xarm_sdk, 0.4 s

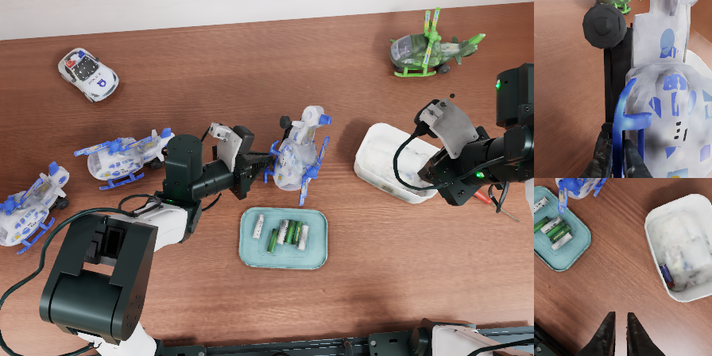R 263 -224 268, 24 30 -92, 60 -79 -11, 6. L 367 17 102, 40 -85 -33, -74 -51 43, 6. Camera 54 33 900, 32 -2 -95, -6 -100 0
right.set_servo_cartesian([263.4, -223.6, 268.4, -173.4, -21.7, 34.5])
right.set_gripper_position(55)
left.set_servo_cartesian([367.2, 17.4, 102.0, 127.2, -57.3, -7.3])
left.set_gripper_position(51)

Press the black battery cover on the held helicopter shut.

right.set_servo_cartesian([263.2, -223.6, 268.3, -173.4, -21.7, 34.5])
right.set_gripper_position(52)
left.set_servo_cartesian([373.3, 15.8, 87.0, 116.0, -35.8, 3.7])
left.set_gripper_position(0)
